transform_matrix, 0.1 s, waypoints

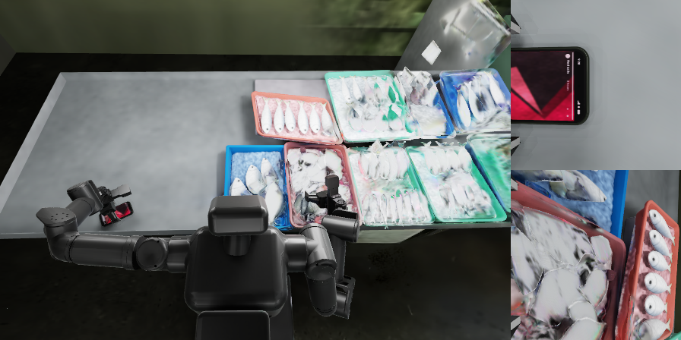R 356 -328 169, 77 23 -59, 27 -96 -2, 107. L 299 614 13, 0 0 -100, -88 -48 0, 92. Camera -181 -36 1248, 51 -2 -86, 0 -100 2
right matrix: 0.578 0.266 0.772 0.356 0.140 -0.964 0.227 -0.328 0.804 -0.023 -0.594 0.169; gripper: 0.107
left matrix: 0.483 -0.876 0.003 0.299 -0.876 -0.483 -0.004 0.614 0.005 0.000 -1.000 0.013; gripper: 0.092

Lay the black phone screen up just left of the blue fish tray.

left matrix: 0.479 -0.878 0.006 0.298 -0.878 -0.479 0.000 0.615 0.003 -0.005 -1.000 0.006
